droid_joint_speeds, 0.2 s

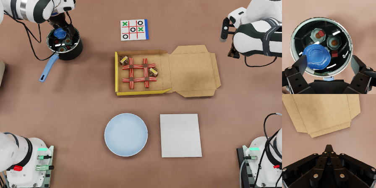R joints 2 -10 19 -147 4 138 -59, 412 -376 176, 2 -1 -100, 97 -24 2, 0. L joints -28 13 12 -124 4 139 12, 557 399 153, 6 7 -100, -51 -86 -9, 84. Camera -108 16 1032, 36 1 -93, 0 -100 -1

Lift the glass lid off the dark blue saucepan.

[0.00, 0.00, 0.00, 0.00, 0.00, 0.00, 0.00, 1.00, 0.15, 0.13, 0.04, 0.13, -0.19, -0.09, -0.12, 0.04]
